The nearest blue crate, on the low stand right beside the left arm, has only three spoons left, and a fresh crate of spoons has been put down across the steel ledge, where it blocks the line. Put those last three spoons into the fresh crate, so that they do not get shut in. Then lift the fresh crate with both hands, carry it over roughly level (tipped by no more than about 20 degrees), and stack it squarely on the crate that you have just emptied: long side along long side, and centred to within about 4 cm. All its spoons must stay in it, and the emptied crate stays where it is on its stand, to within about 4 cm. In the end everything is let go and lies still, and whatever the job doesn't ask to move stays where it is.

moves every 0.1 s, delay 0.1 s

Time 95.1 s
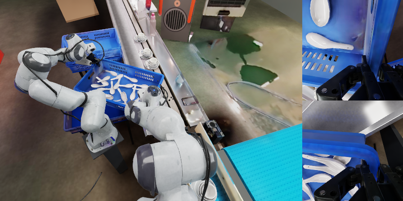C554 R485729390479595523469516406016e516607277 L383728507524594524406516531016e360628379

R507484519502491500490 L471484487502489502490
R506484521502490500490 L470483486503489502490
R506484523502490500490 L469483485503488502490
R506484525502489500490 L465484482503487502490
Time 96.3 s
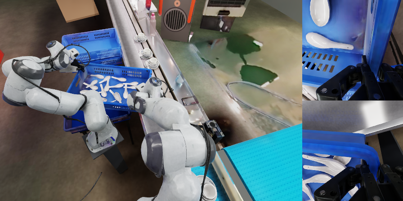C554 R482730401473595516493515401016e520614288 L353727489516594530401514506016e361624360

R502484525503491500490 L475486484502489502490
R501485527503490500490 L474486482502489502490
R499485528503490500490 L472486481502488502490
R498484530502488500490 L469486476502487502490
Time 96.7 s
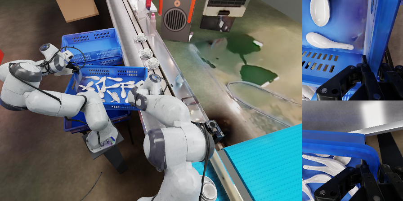C554 R480730405472595514502515401016e521617292 L344727482513594531401514498016e362624354

R500484526502491500490 L476486482501489502490
R498484527502490500490 L475486481501489502490
R496484528502490500490 L474487480501489502490
R494484530502489500490 L470487476502488502490
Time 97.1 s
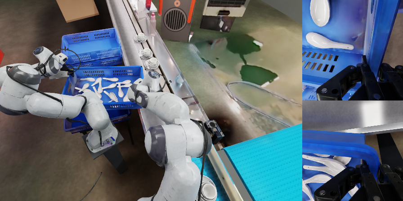C554 R478730410471595512509515402016e522621296 L337727475510594532401514490016e364623350

R489485530503489500490 L466487474502487502490
R485486529503489500490 L464487473502487502490
R483486528502489500490 L463487474502488502490
R478486524502491501490 L462489477501490502490
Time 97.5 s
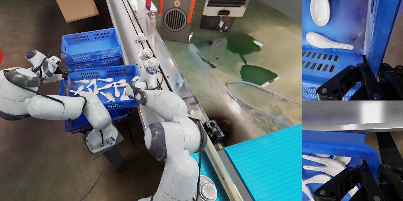C554 R472731415470595509520515403016e521627302 L325727465506594533403514479016e366623344

R473487520502492501490 L460490480501491502490
R469488517502493501490 L459492484501493502490
R465492513502495501490 L458498489501495502490
R462496509502497501490 L457503493502496501490
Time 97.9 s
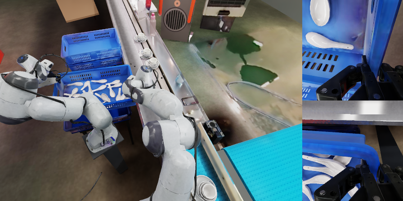C554 R463733418469595506527515405016e518632306 L312728456502594533405512472016e366623341

R467496507502498500490 L464505499502498500490
R471504507503499500490 L469514505
R474510509504500500490 L474521510503500499490
R482507511504501500490 L482519514504500499490
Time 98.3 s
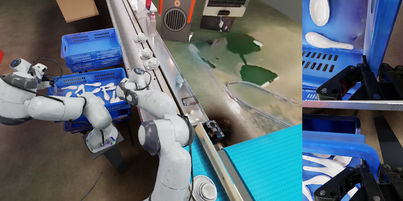C554 R453740415469595504529513405016e514636309 L302734451500595531405510470016e364626342

R486513512505501501490 L487525516504500498490
R490516513505500501490 L490529516504500498490
R493520514505500501490 L493533515504500499490
R495519514505500501490 L494533515504500499490
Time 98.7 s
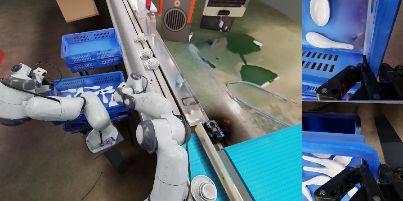C554 R450750414469595504528513405016e512640312 L298744451501595531405510470016e358631343

R497510514504500501490 L496523515504499499490
R498505515504500501490 L497518515504499499490
R499499516504500501490 L498512515503499499490
R499497516504500501490 L498510515503499500490
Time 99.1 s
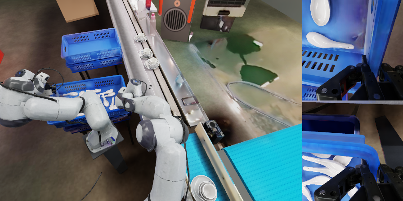C554 R449759414469595504528513405016e512645314 L298753451502595532405512471016e354636345

R499495516504500501490 L498508515503499500490
R499492516504500501490 L498504514503499500490
R499490516504500501490 L497502514503499500490
R499490516504500501490 L497502513503499500490
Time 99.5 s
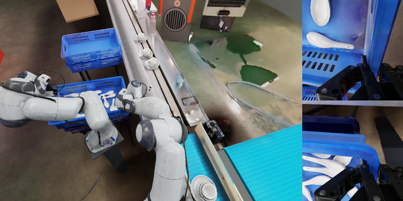C554 R449763414470595504528513405016e511647315 L298757451502595532405512471016e353638346

R499490515504500501490 L497502513503499500490
R500492515504500501490 L498503513503498500490
R500492516504500501490 L498503513503498500490
R500489516504500501490 L498501513503498500490
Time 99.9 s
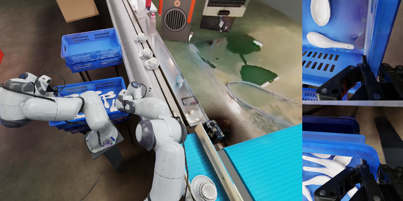C554 R449766414470595504528513405016e511648316 L298760451502595532405512471016e352640346

R500486516504500501490 L498498513503498500490
R500484516504500501490 L498495513503498500490
R500482516504500501490 L498493513503498501490
R500482515504500501490 L498493512503499501490
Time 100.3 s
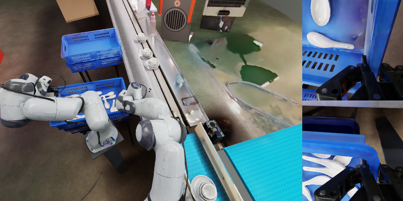C554 R449767414470595504528513405016e511649316 L298761451502595532405512471016e351641347

R500482515504500501490 L498493512503499500490
R500481515504500501490 L498493511503499500490
R500481514504499501490 L498493510
R500481514504499501490 L498493510
R500483519504500501490 L498498513
R501484525504500501490 L498504516
R501489526504500501490 L499509519
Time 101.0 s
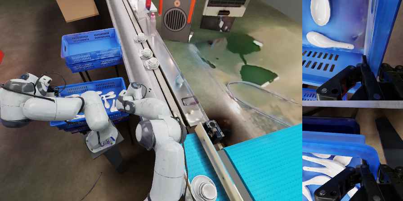C554 R449767415470595505528514405016e511650316 L298761452502595533405512471016e351641347

R501493525504500501490 L499514520
R500496522503500501490 L498517518
R500496519503499502490 L497517515
R499496517503499502490 L496516512
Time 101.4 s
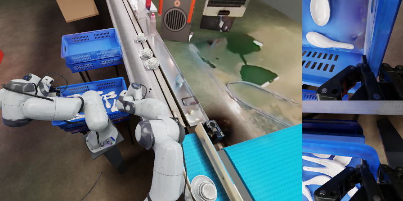C554 R450770417470595506527514405016e510653317 L298766455502594533405512472016e349645349

R500498515503499502490 L497515509
R499496513503499501490 L497510506
R499497512503499501490 L496509505
R500497511503499501490 L497508504
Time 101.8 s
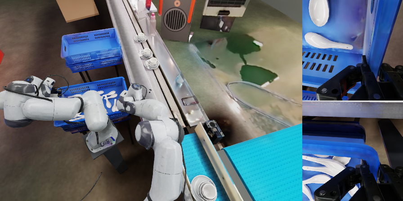C554 R449773419470595506527515405016e510656318 L298770457503594535405514472016e347648350

R500498511503499501490 L497508504
R501496511502499502490 L498506504
R501498511 L498506504
R501501511 L499507504
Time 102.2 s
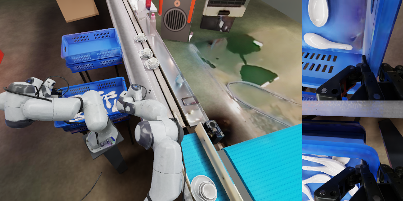C554 R449774419470595506527515405016e509657318 L298772457503593535405514471016e346650351

R502503511 L499509504
R502504511 L499507504
R502503510 L500505504
R502503510 L500502504
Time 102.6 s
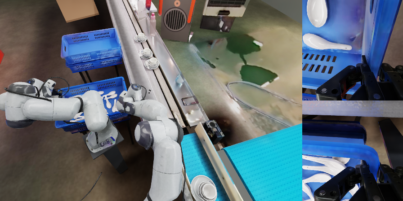C554 R449774419470595507527515405016e509657319 L298775457503594535405513471017e346651351

R502503510 L500501504
R503503510 L500501504
R503503510 L500501504
R503503510 L500501504
R503503510 L500501504
R503503509 L500501504
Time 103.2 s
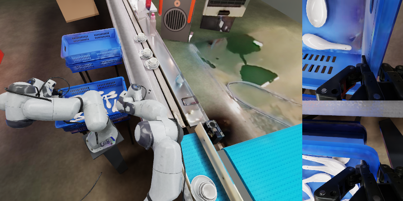C554 R449774419470595507527515405016e509657319 L297775457502594535405512471017e345651352

R503503508 L500501502
R502503507
R502503506
R502503505
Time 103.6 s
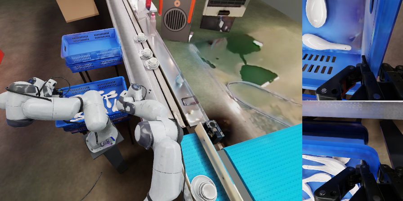C554 R449774420470595507527516405016e509658319 L298775458502594535405512471017e345651353

R502503505
R502503505501499501536 L499501498500499500535
R502503505501499501536 L499501498500499500535
R502503505501499501536 L500501498500499500535
R502502505501499501527 L500501498500500500527
